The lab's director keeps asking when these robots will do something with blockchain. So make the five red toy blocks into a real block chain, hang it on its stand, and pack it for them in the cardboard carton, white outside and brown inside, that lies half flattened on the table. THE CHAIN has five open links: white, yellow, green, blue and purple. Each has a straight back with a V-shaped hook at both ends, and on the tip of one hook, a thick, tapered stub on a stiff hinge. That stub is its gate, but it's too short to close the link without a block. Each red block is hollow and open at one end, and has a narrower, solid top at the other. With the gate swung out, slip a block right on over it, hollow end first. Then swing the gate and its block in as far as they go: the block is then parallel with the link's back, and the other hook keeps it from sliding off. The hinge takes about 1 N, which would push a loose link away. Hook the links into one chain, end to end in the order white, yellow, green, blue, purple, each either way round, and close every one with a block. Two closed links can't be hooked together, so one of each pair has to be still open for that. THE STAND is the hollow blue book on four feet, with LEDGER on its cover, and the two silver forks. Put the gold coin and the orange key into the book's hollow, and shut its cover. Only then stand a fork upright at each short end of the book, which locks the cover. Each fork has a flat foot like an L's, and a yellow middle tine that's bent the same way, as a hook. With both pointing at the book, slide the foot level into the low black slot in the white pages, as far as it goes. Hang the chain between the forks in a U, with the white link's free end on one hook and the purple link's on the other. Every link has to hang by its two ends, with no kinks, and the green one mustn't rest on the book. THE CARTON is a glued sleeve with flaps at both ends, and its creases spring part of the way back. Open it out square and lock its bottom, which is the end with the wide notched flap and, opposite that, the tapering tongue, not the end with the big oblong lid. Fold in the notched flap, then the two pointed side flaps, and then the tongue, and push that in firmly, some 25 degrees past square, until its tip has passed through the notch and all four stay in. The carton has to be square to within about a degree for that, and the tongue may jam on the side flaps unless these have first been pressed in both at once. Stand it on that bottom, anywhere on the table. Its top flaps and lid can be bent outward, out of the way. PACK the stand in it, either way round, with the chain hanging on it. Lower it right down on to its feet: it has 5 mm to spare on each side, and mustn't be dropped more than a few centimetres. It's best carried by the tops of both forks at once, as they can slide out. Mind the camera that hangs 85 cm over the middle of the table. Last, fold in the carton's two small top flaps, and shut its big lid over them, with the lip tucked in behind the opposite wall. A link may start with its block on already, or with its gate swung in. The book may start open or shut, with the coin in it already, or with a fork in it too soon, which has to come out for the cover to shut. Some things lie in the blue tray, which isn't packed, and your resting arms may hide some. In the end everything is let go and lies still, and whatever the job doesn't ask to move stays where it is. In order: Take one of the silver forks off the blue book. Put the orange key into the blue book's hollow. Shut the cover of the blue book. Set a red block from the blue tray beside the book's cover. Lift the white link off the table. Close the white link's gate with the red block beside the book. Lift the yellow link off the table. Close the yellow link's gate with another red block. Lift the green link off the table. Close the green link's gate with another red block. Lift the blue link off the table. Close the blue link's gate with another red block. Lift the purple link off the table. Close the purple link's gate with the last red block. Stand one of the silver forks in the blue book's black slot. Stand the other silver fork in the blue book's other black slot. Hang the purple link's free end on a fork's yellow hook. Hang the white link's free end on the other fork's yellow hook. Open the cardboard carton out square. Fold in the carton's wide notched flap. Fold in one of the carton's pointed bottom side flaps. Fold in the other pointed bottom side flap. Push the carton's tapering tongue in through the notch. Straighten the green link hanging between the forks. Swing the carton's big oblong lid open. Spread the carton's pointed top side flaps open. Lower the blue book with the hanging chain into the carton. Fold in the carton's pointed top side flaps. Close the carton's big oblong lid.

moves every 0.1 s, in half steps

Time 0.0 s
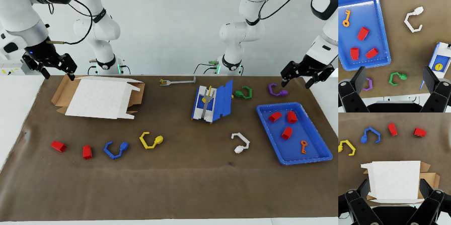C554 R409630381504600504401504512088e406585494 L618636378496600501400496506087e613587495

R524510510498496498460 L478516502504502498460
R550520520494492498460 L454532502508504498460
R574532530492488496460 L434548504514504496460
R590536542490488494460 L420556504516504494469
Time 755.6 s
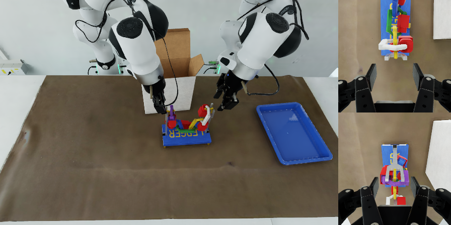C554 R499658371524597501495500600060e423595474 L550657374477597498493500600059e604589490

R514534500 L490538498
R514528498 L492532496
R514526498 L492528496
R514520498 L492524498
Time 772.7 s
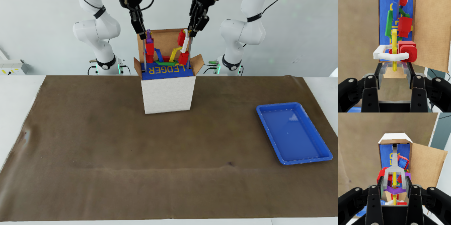C554 R480612422522597503490499600041e410583519 L524613428476597496487501599040e611585520

R504518506 L490520500502506504490
R504512506 L490514500502506504490
R504506506 L490508502500504504490
R504502508 L490502502500504506490
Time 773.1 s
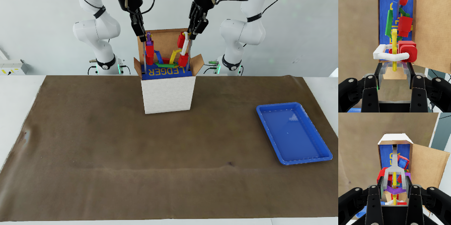C554 R480615422522598503491499600041e410583520 L524615428476597497488500599040e611585520

R504498508 L490500502500504506490
R504498506 L490498502500504506490
R504496506 L490498502500504504490
R504496506 L490498500502504504490
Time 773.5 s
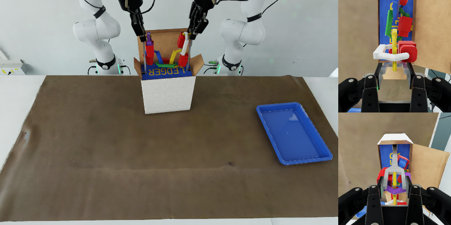C554 R480615422522598502491500600041e410583520 L524616428476597496487501599040e611585521

R504498506 L490498500502504504490
R504498506 L490498500502504504490
R504514506 L490514500502504504490
R504528506 L490530500502504504490
R504550504 L490552500502504504490
R506566506 L492566502500504504490
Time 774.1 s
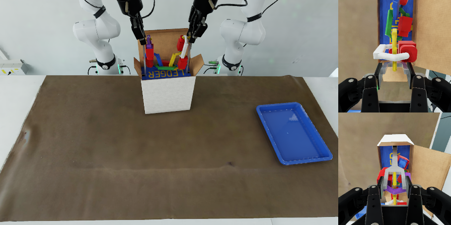C554 R479619422522598502491499600041e410583522 L524620427476597497488500599040e611585521

R506576508 L492576506500504504490
R508582512 L494582508500504504490
R508584512 L494582510500504504490
R508584514 L494582510500504504490
